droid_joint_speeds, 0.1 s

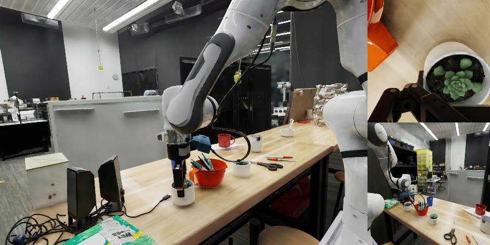R joints 46 7 -24 -141 4 148 -27, 441 175 43, -3 -2 -100, -70 72 1, 78. Camera -23 545 351, 76 -64 -13, -65 -76 -5

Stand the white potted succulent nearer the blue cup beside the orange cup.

[0.00, -0.01, 0.00, 0.00, 0.01, -0.02, 0.01, 0.56]
